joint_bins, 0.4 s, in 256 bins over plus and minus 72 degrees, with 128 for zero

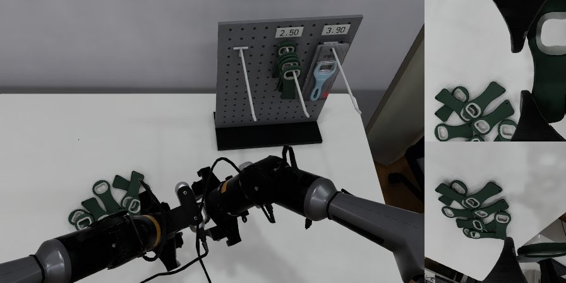R joints 47 103 -70 22 38 94, 252 36 189, 8 46 -89, -88 -39 -28, 59. L joints -49 83 -40 22 27 3, 235 93 173, 39 -23 -89, -88 -40 -28, 32. Camera 7 23 844, 53 -1 -84, -1 -100 1

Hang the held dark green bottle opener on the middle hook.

128 128 128 128 128 127 81 128 128 128 128 128 128 55
